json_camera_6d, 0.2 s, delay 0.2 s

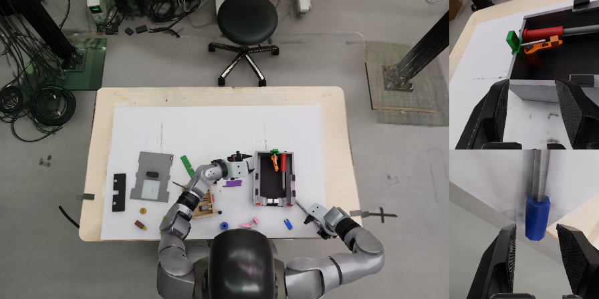R 349 286 1067, 10 48 87, 75 -61 25, 32. L 89 47 1043, 83 -17 54, 16 99 7, 39. Camera 1115, 1 -31 -95
{"right": {"position": [0.349, 0.286, 1.067], "rotation": [-0.654, -0.630, 0.418, 0.750, -0.614, 0.248], "gripper": 0.032}, "left": {"position": [0.089, 0.047, 1.043], "rotation": [0.542, -0.028, -0.840, 0.155, 0.986, 0.067], "gripper": 0.039}}

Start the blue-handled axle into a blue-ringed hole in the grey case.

{"right": {"position": [0.351, 0.288, 1.067], "rotation": [-0.653, -0.625, 0.426, 0.750, -0.611, 0.253], "gripper": 0.000}, "left": {"position": [0.089, 0.047, 1.043], "rotation": [0.542, -0.028, -0.840, 0.156, 0.986, 0.067], "gripper": 0.039}}
